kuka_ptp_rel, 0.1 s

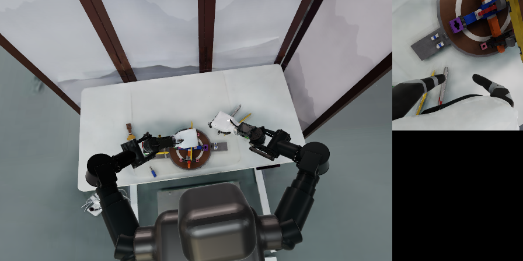R joints 81 -35 -11 85 -92 -4 0, 455 -91 154, 1 18 -98, 51 84 16, 36, tips -31 127 185, -37 178 193, -34 130 137, -57 133 135, -75 133 133. L joints -84 24 15 -79 114 9 -17, 402 27 126, 2 -4 -100, -6 -100 4, 5, tips 45 135 178, 51 158 186, 48 129 136, 70 130 131, 89 132 128. Camera 40 19 1244, 36 -2 -93, -8 -100 -2

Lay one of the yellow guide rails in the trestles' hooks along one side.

R: GRIP(40.2)
L: PTP_REL {A1 0.32, A2 -0.44, A3 0.09, A4 0.17, A5 0.16, A6 0.05, A7 0.47}
L: GRIP(0.0)
